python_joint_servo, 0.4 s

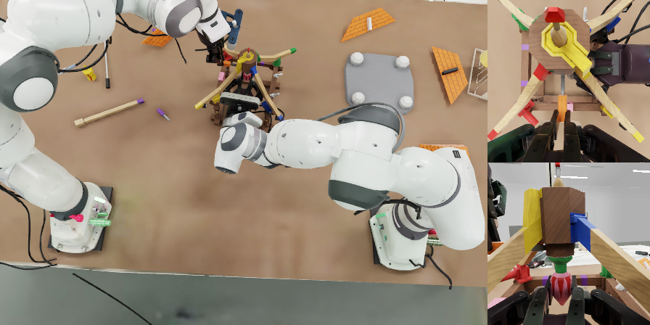R joints 92 45 -23 -106 -87 107 149, 444 3 170, 99 -14 0, -14 -99 0, 26. L joints -30 11 -12 -113 -7 130 60, 446 91 235, -3 -19 -98, -99 12 1, 11. Camera -262 -6 1205, 35 0 -94, 5 -100 2
right.servo_j([1.599, 0.784, -0.397, -1.843, -1.521, 1.873, 2.603])
right.gripper.move(0.026)
left.servo_j([-0.525, 0.197, -0.214, -1.974, -0.125, 2.276, 1.046])
left.gripper.move(0.011)

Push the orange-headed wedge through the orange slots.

right.gripper.move(0.000)
left.servo_j([-0.532, 0.207, -0.216, -1.963, -0.121, 2.276, 1.035])
left.gripper.move(0.000)
